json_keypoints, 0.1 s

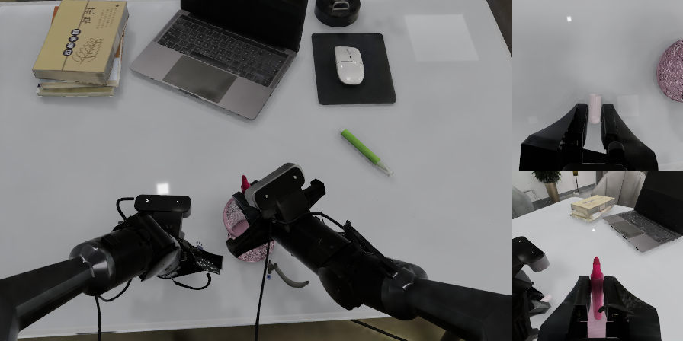R 342 -52 131, 75 50 -43, 55 -84 -3, 13. L 291 70 15, 27 -6 -96, -17 -99 2, 13. Camera -5 -23 773, 52 -6 -85, -8 -100 1
{"right": {"points": [252.1, -112.8, 181.9, 333.2, -38.5, 131.1, 351.3, -66.2, 130.3]}, "left": {"points": [258.2, 77.8, 130.3, 287.8, 53.8, 15.2, 293.6, 86.7, 14.7]}}

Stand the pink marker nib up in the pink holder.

{"right": {"points": [252.3, -107.5, 157.9, 334.7, -36.4, 106.4, 346.4, -52.6, 106.6]}, "left": {"points": [260.1, 77.1, 129.9, 294.5, 58.7, 16.0, 298.6, 78.3, 15.8]}}
